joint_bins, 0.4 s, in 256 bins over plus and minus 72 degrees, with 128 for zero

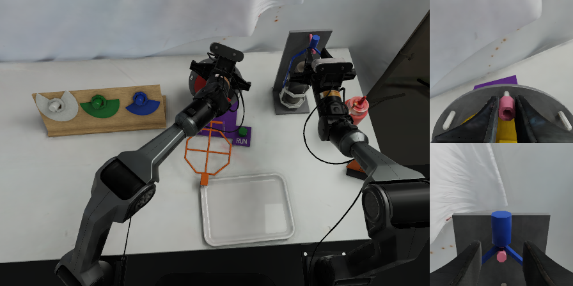R joints 6 101 -56 3 -38 -3, 518 -278 274, 100 2 -3, 2 -100 0, 34. L joints -41 131 -116 46 37 -44, 533 -37 213, 84 -13 -52, -28 -93 -23, 13. Camera -5 -8 871, 42 0 -91, -2 -100 -1

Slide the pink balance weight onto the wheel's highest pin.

128 128 128 128 128 128 86 128 128 128 128 128 128 16
